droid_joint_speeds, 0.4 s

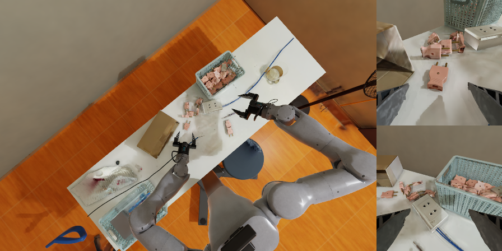R joints -15 23 -20 -110 71 0 20, 348 -408 203, 75 31 -58, 36 -93 -2, 78. L joints 26 -67 36 -90 -78 -17 30, 402 -90 35, 59 -63 -50, -73 -68 1, 78. Camera 394 -83 1129, 3 -5 -100, -65 -76 1

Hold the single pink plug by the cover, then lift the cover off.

[0.00, 0.00, 0.00, 0.00, 0.00, 0.00, 0.00, 0.00, 0.01, -0.04, 0.01, 0.07, -0.01, -0.01, -0.03, 0.08]
